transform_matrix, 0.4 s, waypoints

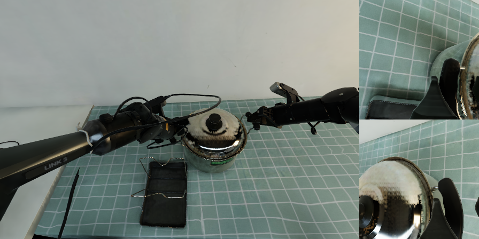R 379 -217 148, 48 49 -73, 11 -86 -50, 46. L 340 68 152, 52 -23 -82, 12 -93 33, 45. Camera 16 30 573, 67 3 -75, -1 -100 -5
right matrix: 0.868 0.112 0.483 0.379 -0.160 -0.859 0.487 -0.217 0.469 -0.500 -0.728 0.148; gripper: 0.046
left matrix: 0.845 0.124 0.520 0.340 0.276 -0.934 -0.225 0.068 0.457 0.334 -0.824 0.152; gripper: 0.045

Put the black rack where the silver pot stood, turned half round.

right matrix: 0.866 0.115 0.487 0.379 -0.159 -0.859 0.486 -0.218 0.474 -0.499 -0.726 0.151; gripper: 0.047
left matrix: 0.845 0.126 0.520 0.340 0.277 -0.934 -0.224 0.068 0.457 0.333 -0.825 0.152; gripper: 0.047
